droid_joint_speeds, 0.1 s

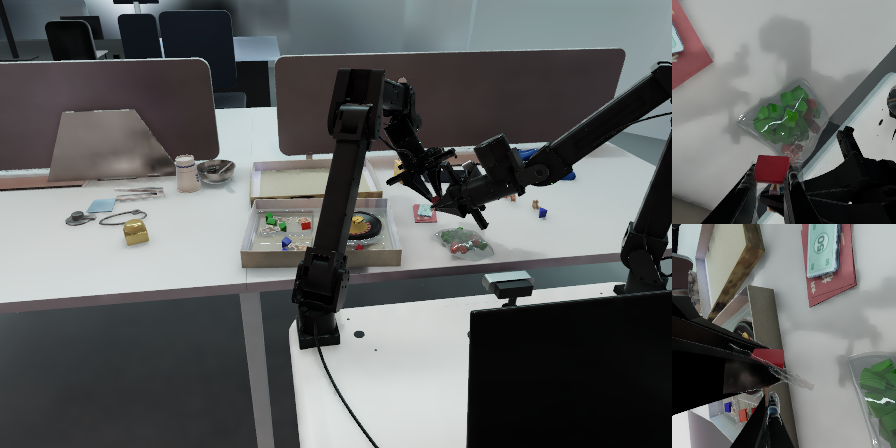R joints 51 85 38 15 7 78, 271 9 86, 59 58 -56, -24 -54 -80, 1. L joints -33 124 110 -76 32 4, 304 -1 95, -35 -46 -82, -46 -68 58, 20. Camera -619 366 559, 87 -13 -48, -15 -99 0

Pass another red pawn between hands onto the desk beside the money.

[0.02, -0.02, -0.05, 0.04, 0.11, 0.06, 1.00, 0.00, 0.00, 0.00, 0.01, 0.00, 0.00, 0.90]
